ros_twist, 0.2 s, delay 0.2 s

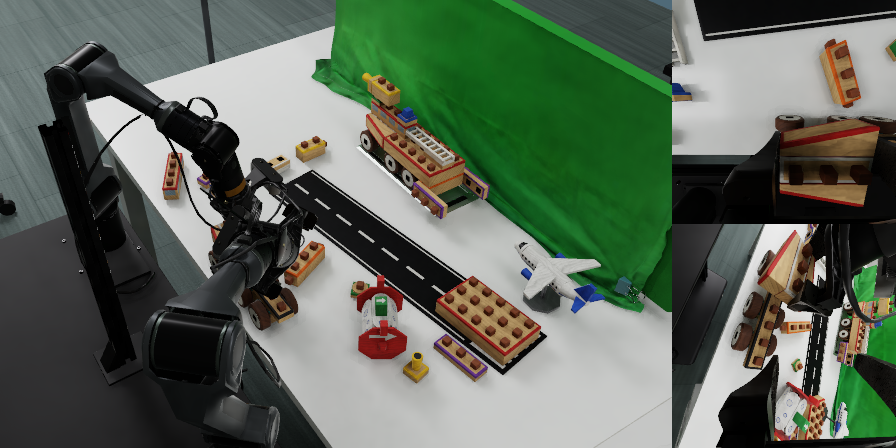R 209 -74 155, 44 48 -76, 74 29 61, 98. L 201 63 90, 17 -1 -99, 2 -100 1, 95. Camera -192 -832 994, 41 62 -67, 84 -55 0

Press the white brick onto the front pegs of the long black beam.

right_twist: {linear: {x: 0.000, y: 0.000, z: 0.000}, angular: {x: 0.00, y: 0.00, z: 0.00}}
right_gripper: {position: 0.098}
left_twist: {linear: {x: 0.001, y: 0.008, z: 0.024}, angular: {x: -0.02, y: 0.04, z: 0.03}}
left_gripper: {position: 0.054}
